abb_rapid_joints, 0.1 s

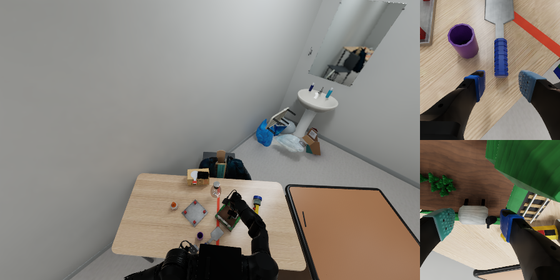R joints 59 9 -69 34 44 33 -67, 343 -143 68, -13 -23 -96, 85 -52 1, 54. L joints 27 -55 46 100 -21 12 -12, 116 104 58, 52 -51 -69, -71 -70 -2, 41. Camera -75 47 1195, 70 1 -72, 4 -100 2
T_ROB_R: MoveAbsJ [59.4,9.1,-69.3,33.9,44.0,33.5,-67.3], vmax, fine, tool0;
T_ROB_R: g_MoveTo 53.7;
T_ROB_L: MoveAbsJ [26.7,-54.6,45.5,100.0,-21.1,11.9,-11.7], vmax, fine, tool0;
T_ROB_L: g_MoveTo 40.7;

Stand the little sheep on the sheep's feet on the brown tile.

T_ROB_R: MoveAbsJ [59.8,9.7,-68.9,35.3,45.0,33.0,-69.4], vmax, fine, tool0;
T_ROB_R: g_MoveTo 54.7;
T_ROB_L: g_MoveTo 41.6;
